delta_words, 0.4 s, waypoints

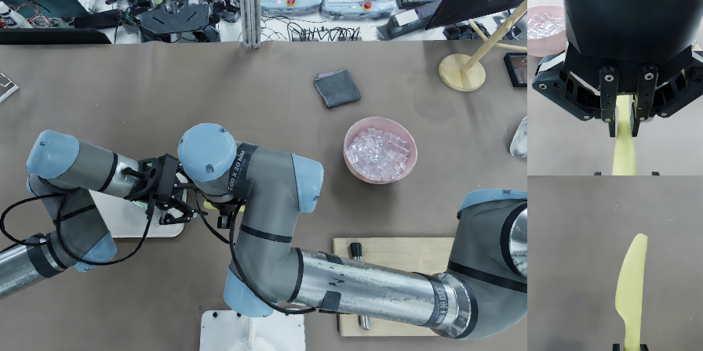R -72 655 158, 0 100 0, -8 0 -100, 19. L -136 649 164, 67 74 -7, -11 0 -99, 45. Camera 823, 0 94 34, 100 0 0

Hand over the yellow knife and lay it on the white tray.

R close 18 L right 9 down 9 tipaway 0 close 1
